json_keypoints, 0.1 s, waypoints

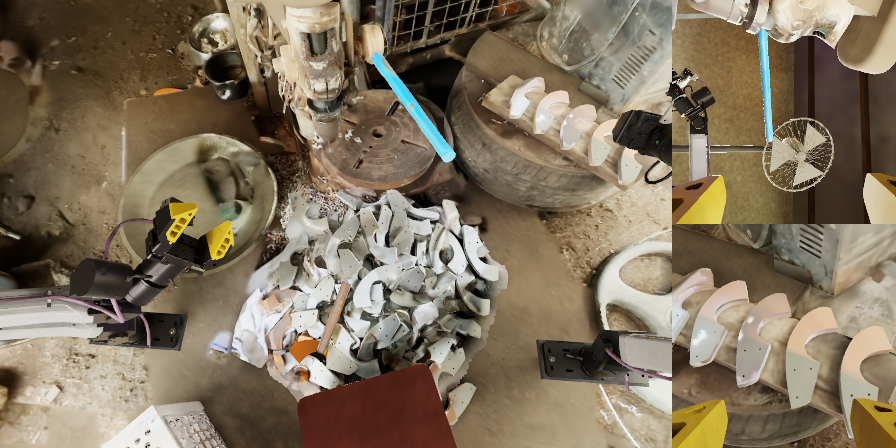R 404 -519 421, 78 -18 -60, -24 -97 -1, 55. L 142 240 489, 56 -70 43, 3 54 84, 62. Camera -81 0 1021, 39 7 -92, 7 -100 -4
{"right": {"points": [310.5, -497.2, 493.0, 412.7, -482.9, 421.3, 395.0, -555.6, 420.5]}, "left": {"points": [73.8, 324.8, 436.7, 142.9, 262.6, 522.9, 140.3, 218.3, 454.2]}}

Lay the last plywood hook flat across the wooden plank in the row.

{"right": {"points": [306.5, -483.4, 507.4, 401.9, -468.0, 426.8, 383.7, -541.6, 426.8]}, "left": {"points": [74.0, 325.7, 438.3, 142.9, 262.4, 523.7, 139.9, 218.8, 455.0]}}
